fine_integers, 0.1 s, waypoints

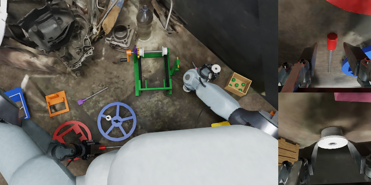R 455 -402 29, 35 -62 -70, 87 50 0, 49. L 89 250 25, -1 -52 -86, 100 -3 0, 42. Camera 104 48 1194, 22 -2 -98, -9 -100 0
45498,-40169,2874,12027,20891,-5049,4925,8886,24969,2489,19429,18942,-5415,4195

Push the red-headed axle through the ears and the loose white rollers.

45497,-40173,2771,12039,20868,-5021,688,9050,24553,1689,19398,18935,-5349,4192
